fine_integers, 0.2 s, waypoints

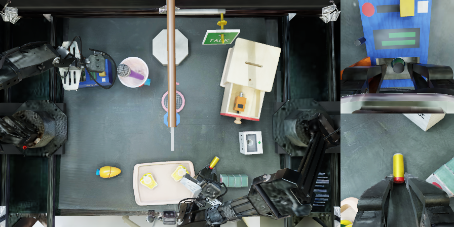R -147 -147 19, 67 -47 -57, -58 -82 0, 14. L 196 315 53, 0 1 -100, -100 -4 0, 30. Camera 19 -3 861, 4 0 -100, 0 -100 0
-14747,-14727,1893,24434,-7762,12733,1431,19642,31453,5310,-22598,21753,89,3017

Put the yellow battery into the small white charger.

-14702,-14723,2160,24450,-7836,12571,754,19844,31551,5733,-22705,21707,35,3218
